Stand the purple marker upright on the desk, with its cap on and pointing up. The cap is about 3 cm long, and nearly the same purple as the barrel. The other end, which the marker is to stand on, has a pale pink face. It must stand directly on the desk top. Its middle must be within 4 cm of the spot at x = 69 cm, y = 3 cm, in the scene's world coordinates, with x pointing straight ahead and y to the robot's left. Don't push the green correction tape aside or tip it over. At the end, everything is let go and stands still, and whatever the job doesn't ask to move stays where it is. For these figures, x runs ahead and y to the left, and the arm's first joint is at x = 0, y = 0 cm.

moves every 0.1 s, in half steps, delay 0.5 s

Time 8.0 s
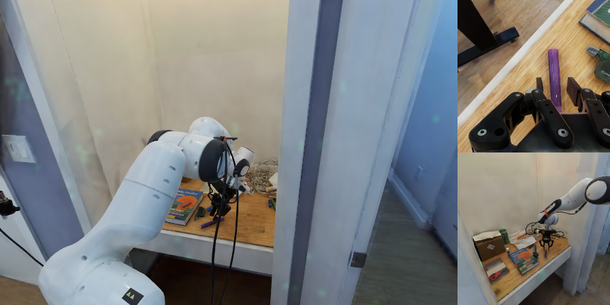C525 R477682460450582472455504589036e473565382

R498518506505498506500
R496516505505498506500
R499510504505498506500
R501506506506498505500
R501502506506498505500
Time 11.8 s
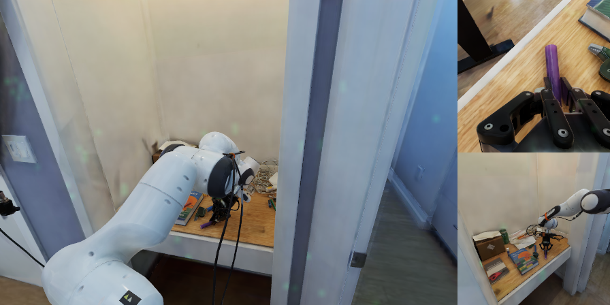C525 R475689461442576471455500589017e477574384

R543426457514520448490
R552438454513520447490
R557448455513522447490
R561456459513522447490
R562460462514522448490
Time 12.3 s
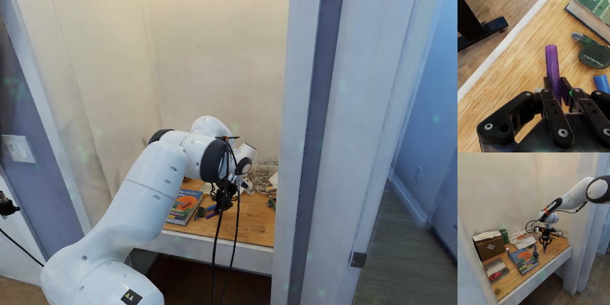C525 R482678467457589483459497591017e472561380

R565466464513522450490
R567470465513522450490
R567476468513522450490
R567480471513522450490
R565486474512522451490
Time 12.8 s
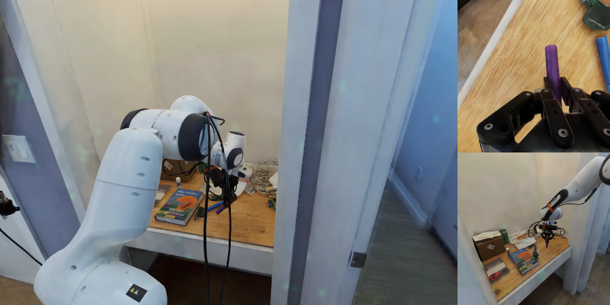C525 R496668466491600497469500595017e462544372

R564492476512522451490
R561498479512520451490
R562506482512520451490
R559518485510520450490
R557524488510520450490
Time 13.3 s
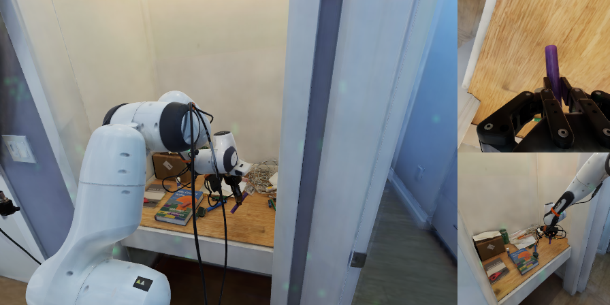C525 R509665465522598503478502597017e456540370

R553530493507520450490
R548532496508518453490
R539524502508514463490
R532524504505510474490
R528522503506506482490
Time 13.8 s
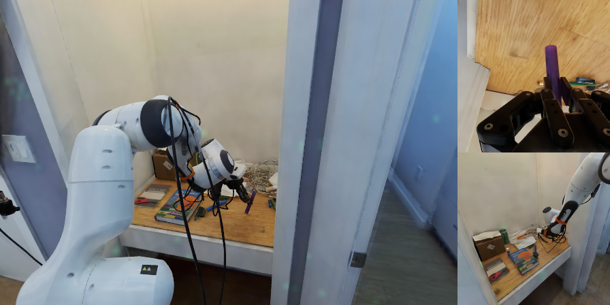C525 R523664463555583504490502599017e445543375

R527518501504504488490
R527516498504504491490
R522516497505504494490
R520516497505504494490
R517518498505504494490
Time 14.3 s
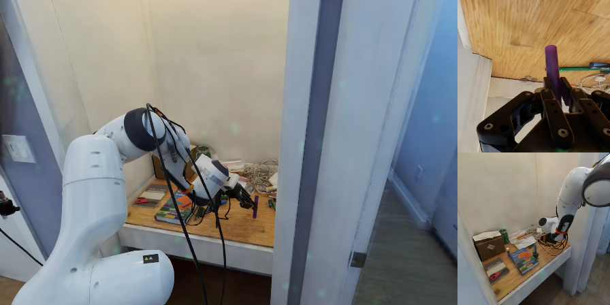C525 R527669463571570501497502600017e434552383

R514514498504504495490
R510508497
R510504497
R508500496
R508498493
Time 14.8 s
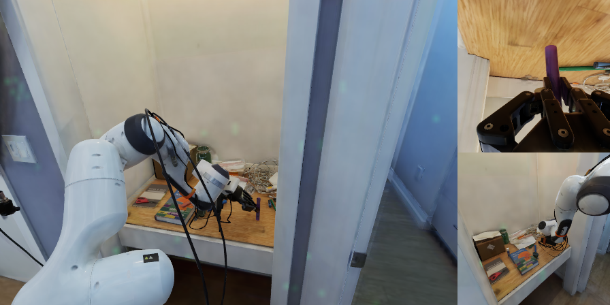C525 R530673463575566500498502600017e433558386

R508498493
R506500492
R503502492
R499502494
R498504496
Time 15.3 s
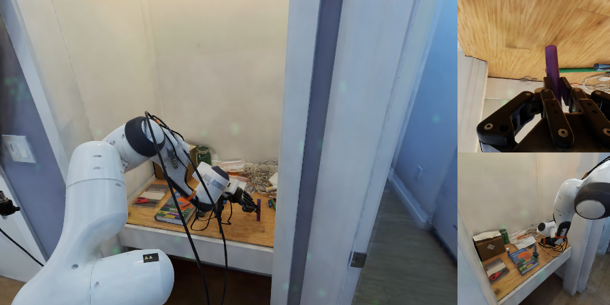C525 R531674463576565500499502600017e432560387

R498502496
R498502496
R498502496
hold
hold
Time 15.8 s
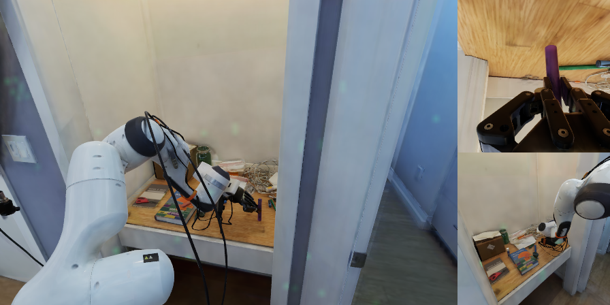C525 R532674463576564500500500600017e432560387

hold
hold
hold
hold
hold
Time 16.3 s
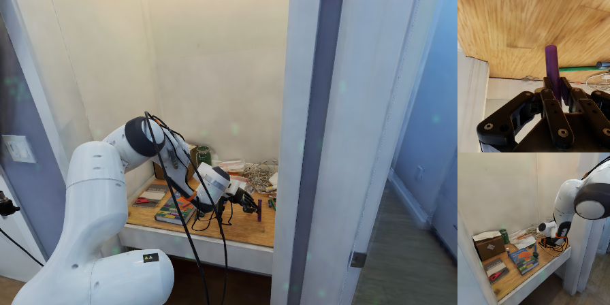C525 R531675463576565500500500600017e432560387

hold
hold
R500502500
R500508500
R498512499
R500516500
R500520500
R500524500
R500528503
R500530503
R501532506
R501530506
R500500500
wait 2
